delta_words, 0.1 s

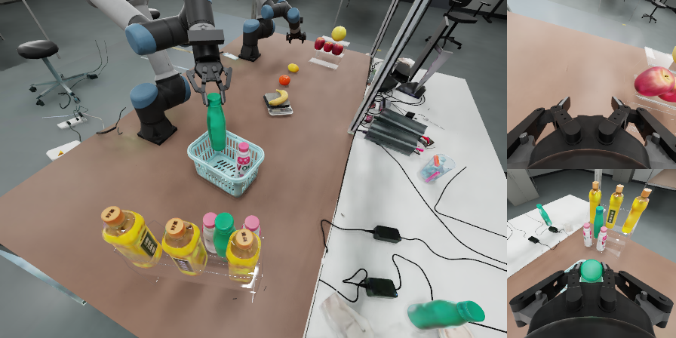R -94 366 560, 19 71 -68, -96 0 -28, 38. L 376 627 1794, 32 76 57, 94 -18 -28, 85. Camera 759, 5 78 63, 100 -7 0

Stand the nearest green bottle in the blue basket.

R left 13 down 6 away 74 ccw 6 close 38 L right 0 close 1
